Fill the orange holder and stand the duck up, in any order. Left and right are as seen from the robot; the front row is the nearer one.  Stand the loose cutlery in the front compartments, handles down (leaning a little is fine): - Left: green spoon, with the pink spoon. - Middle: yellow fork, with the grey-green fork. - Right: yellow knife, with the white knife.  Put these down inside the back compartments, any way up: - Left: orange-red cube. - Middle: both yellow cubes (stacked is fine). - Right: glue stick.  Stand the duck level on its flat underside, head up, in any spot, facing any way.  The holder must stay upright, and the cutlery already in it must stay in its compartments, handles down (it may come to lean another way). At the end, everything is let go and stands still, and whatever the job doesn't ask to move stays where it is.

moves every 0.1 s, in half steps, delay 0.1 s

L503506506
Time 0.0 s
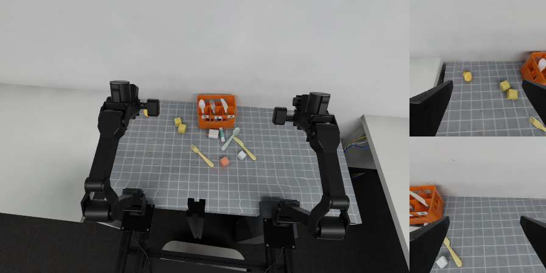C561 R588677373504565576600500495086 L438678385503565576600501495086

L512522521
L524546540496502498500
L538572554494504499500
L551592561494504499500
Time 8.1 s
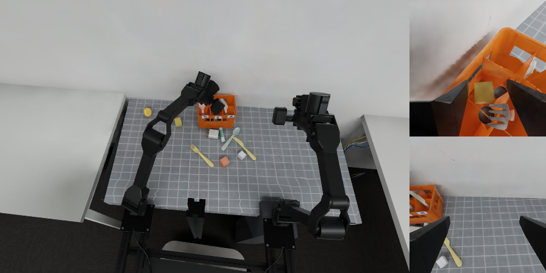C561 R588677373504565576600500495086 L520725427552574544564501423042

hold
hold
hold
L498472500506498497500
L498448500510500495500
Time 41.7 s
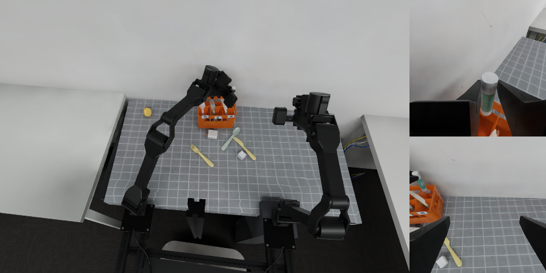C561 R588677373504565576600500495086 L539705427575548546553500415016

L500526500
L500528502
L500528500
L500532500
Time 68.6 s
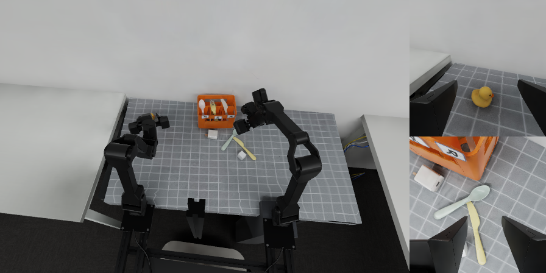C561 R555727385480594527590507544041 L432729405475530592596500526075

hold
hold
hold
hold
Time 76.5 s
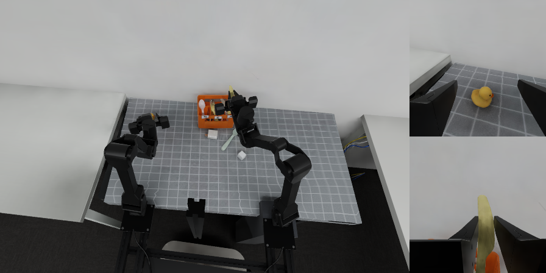C561 R533696414480497598598491520016 L432729405475529592596500526075

R502524500
R500532500
R498532498
R500530498
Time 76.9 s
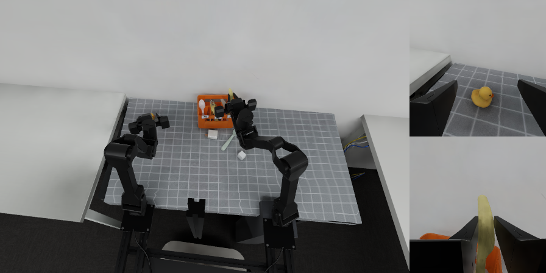C561 R533701413480497598598491520016 L432729405475529592596500526075

R502530498
R502530500
R502520500
R500520500
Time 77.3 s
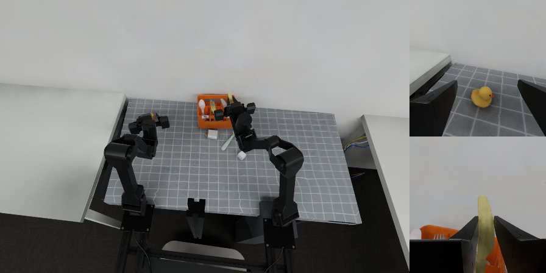C561 R533706413480497598598491520016 L432729405475529592596500526075

R502524500
R502532498
R500530498
R500530500
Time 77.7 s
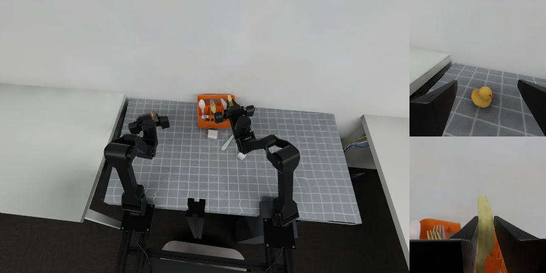C561 R533711413480497598598491520016 L432729405475529592596500526075

R500532500
R500522498
R502512498
R500506500
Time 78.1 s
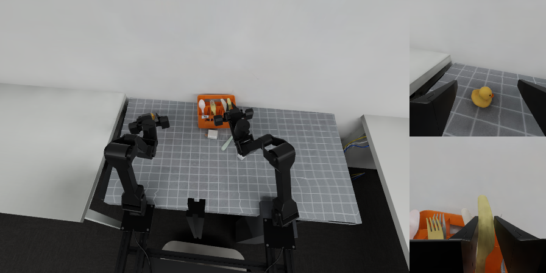C561 R533716413480497598598491520016 L432729405475529592596500526075

R500504500500500500520
R500502500500500500520
R500500500500500502512
hold
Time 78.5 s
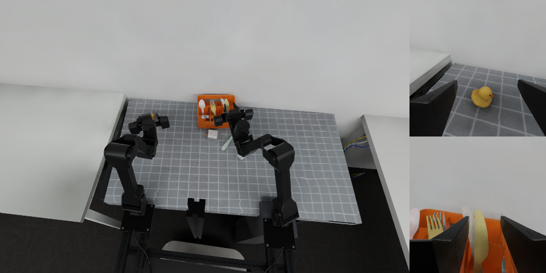C561 R533716413480497598598491520035 L432729405475529592596500526075

hold
hold
hold
R502462500
R504426500
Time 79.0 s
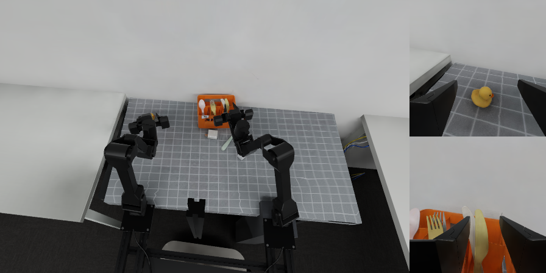C561 R533712413480497598598492520035 L432729405475529592596500526075

R501420506486500497504
R499434514470500497500
R501460514461500496500
R505480510460502498500
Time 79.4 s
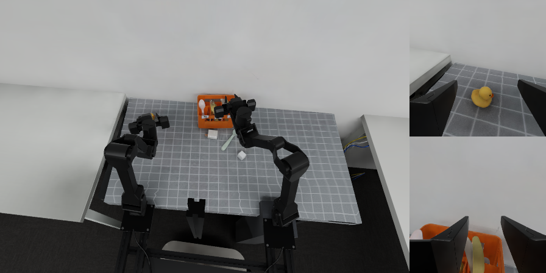C561 R533701415481513597598494520039 L432729405475529592596500526075

R508490501460502498500
R512490497460504498500
R516486484459504496500
R520482478458506498500
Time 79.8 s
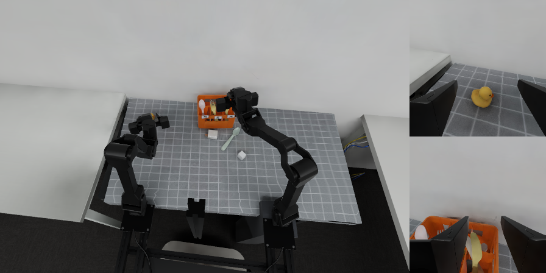C561 R536699413485544588598498518039 L432729405475529592596500526075

R521480472460506498500
R521480470462506498500
R514490480478504498500
R505496493492502501500
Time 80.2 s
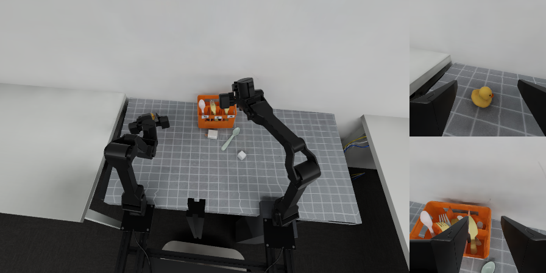C561 R539695408488561578599500515039 L432729405475529592596500526075

hold
hold
hold
R487524491496498498500
R456582466483490494500
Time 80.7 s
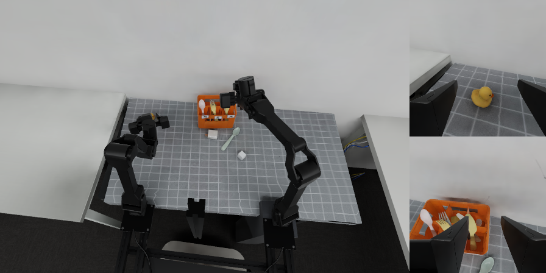C561 R537698407487563576599500516039 L432729405475529592596500526075

R429646433471480489500
R422678407465476488500
R435666400469478487500
R460610426479484490500
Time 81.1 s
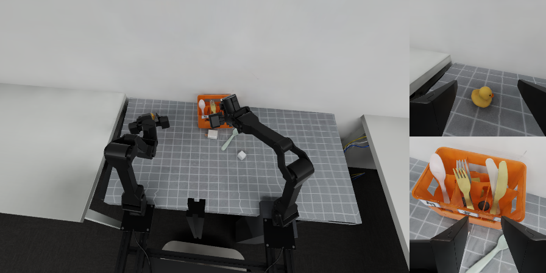C561 R524729388483579559595497531039 L432729405475530592596500526075

R487546467491494495500
R499508494
hold
hold
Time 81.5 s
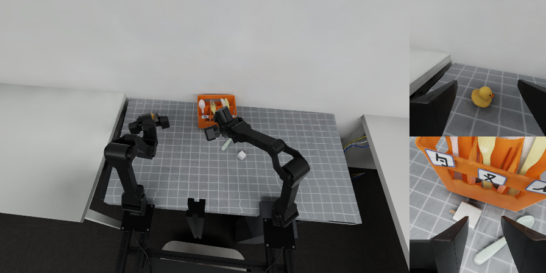C561 R523732386483580557595497532039 L432729405475530592596500526075

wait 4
R526524515498508502500
R589574545494530505500
R643614558492548505500
R629602541494542505500
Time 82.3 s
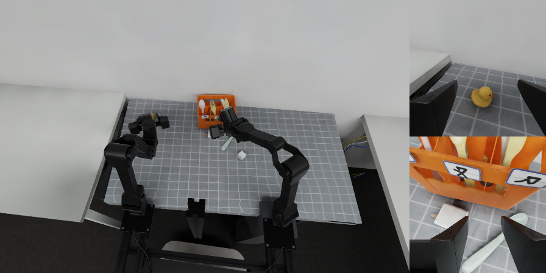C561 R538744393492582557599500515039 L432729405475530592596500526075

R564548516498520502500
R510508503
hold
hold
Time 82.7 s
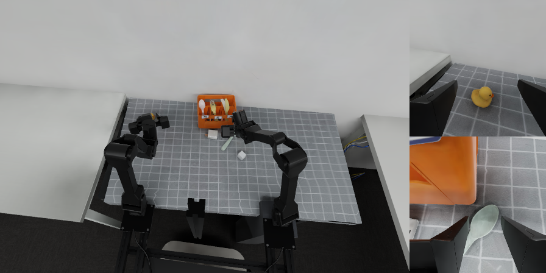C561 R546750395496582557600501506039 L432729405475529592596500526075

hold
hold
R500512502500500500461
R500524500500500500461
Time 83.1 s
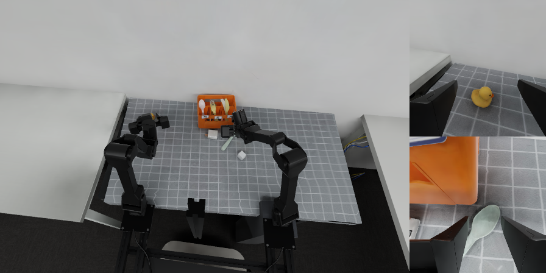C561 R546751395496582557600501506013 L432729405475529592596500526075

R500532498500500500476
R500532496
R500522498
R500512500
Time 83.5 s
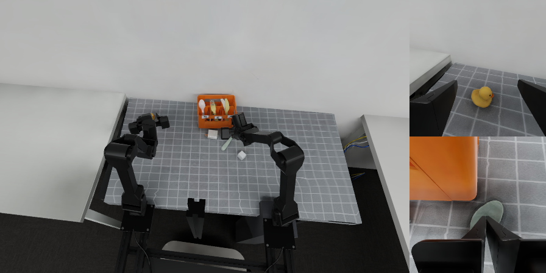C561 R546756395496582557600501506000 L432729405475529592596500526075

R500508500
R497508486
R491506475
R489506469
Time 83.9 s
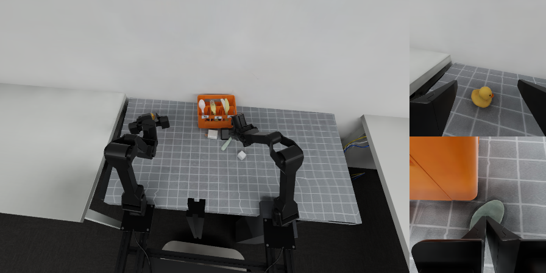C561 R545756393496581559600501505000 L432729405475529592596500526075

R489508467
R491508467
R493508475
R491508475496498498500
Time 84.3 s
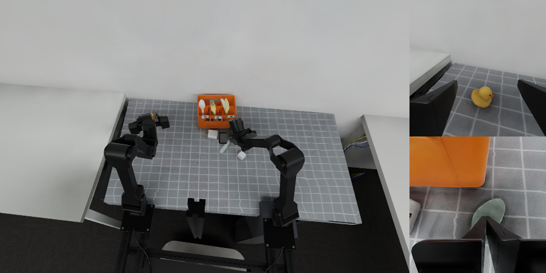C561 R543756389496581559600501505000 L432729405475530592596500526075

R491508469
R489508467
R491510467
R491510467
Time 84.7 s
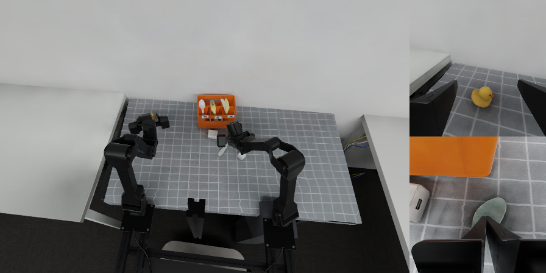C561 R541756384496581559600501506000 L432729405475530592596500526075

R492510465
R495510472
R493510473
R493510469
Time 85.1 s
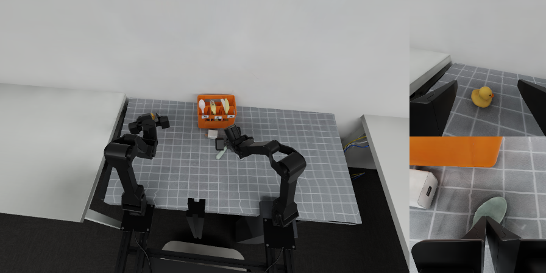C561 R539756379496581559600501506000 L432729405475529592596500526075

R490510463
R492510465
R493512469
R493510473
